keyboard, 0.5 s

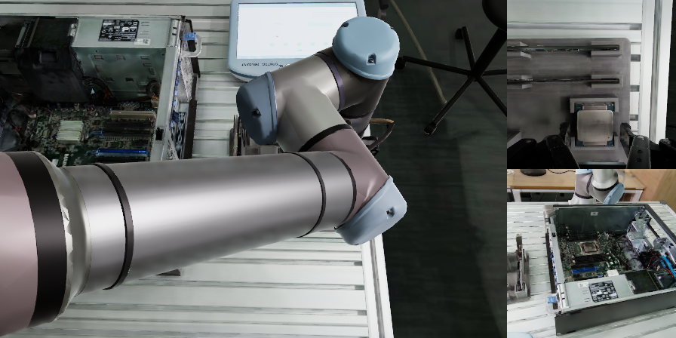R 122 693 355, -1 100 0, 100 1 -2, 57. Camera 734, -1 89 46, 100 1 0

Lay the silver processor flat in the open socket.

> d1 f5 x1
